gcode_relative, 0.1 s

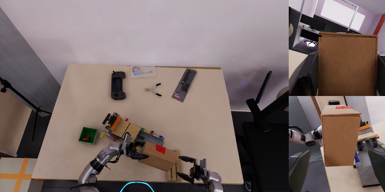R 205 -178 196, 27 94 20, 92 -19 -35, 78. L 254 -24 247, -6 -96 27, -93 15 34, 56. Camera 67 -24 1099, 48 3 -88, 5 -100 -1

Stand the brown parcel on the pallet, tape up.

T1 G91 G1 X0.0 Y0.0 Z0.0 A0.0 B0.0 C0.0 S77.4
T2 G91 G1 X-0.1 Y-0.5 Z-0.2 A0.1 B0.2 C-0.2 S49.4
